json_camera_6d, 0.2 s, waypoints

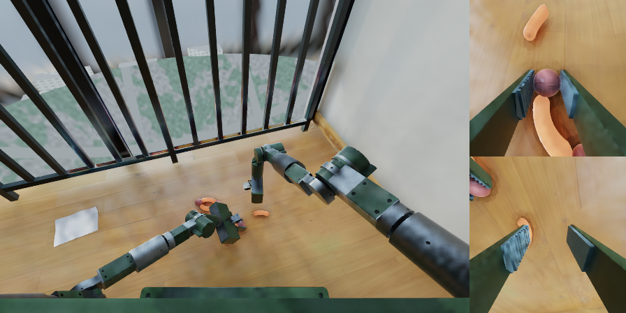R 94 174 989, 4 63 77, 4 -77 63, 49. L 26 294 962, 59 30 75, 37 72 -59, 33. Base. Camera 954, 0 -63 -77
{"right": {"position": [0.094, 0.174, 0.989], "rotation": [-0.998, -0.007, 0.062, 0.045, -0.775, 0.630], "gripper": 0.049}, "left": {"position": [0.026, 0.294, 0.962], "rotation": [0.718, -0.621, -0.314, 0.369, 0.722, -0.585], "gripper": 0.033}, "base": [0.000, 0.000, 0.000]}

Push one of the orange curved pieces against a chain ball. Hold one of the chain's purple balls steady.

{"right": {"position": [0.091, 0.175, 0.992], "rotation": [-0.998, -0.015, 0.053, 0.045, -0.769, 0.638], "gripper": 0.050}, "left": {"position": [0.027, 0.294, 0.962], "rotation": [0.716, -0.624, -0.313, 0.370, 0.720, -0.587], "gripper": 0.020}, "base": [0.000, 0.000, -0.001]}
